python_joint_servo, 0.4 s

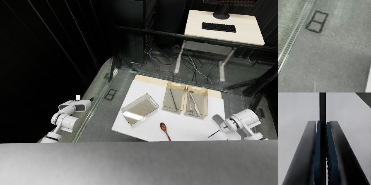R joints -98 57 77 -109 2 89 84, 304 -528 68, 20 -41 -89, -89 -46 1, 3. L joints -82 -91 104 -98 18 44 -21, 524 411 132, 75 0 -67, 1 -100 1, 94. Torso joints 283. Base. Camera 60 -1 887, 56 2 -83, -1 -100 -3
right.servo_j([-1.708, 1.000, 1.338, -1.898, 0.042, 1.551, 1.461])
right.gripper.move(0.003)
left.servo_j([-1.423, -1.589, 1.820, -1.718, 0.315, 0.769, -0.373])
left.gripper.move(0.094)
torso.move(0.283)
base.move(0.000, 0.000, 0.000)

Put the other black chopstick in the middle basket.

right.servo_j([-1.489, 1.057, 1.180, -1.894, 0.072, 1.582, 1.175])
right.gripper.move(0.000)
base.move(0.000, 0.000, -0.001)
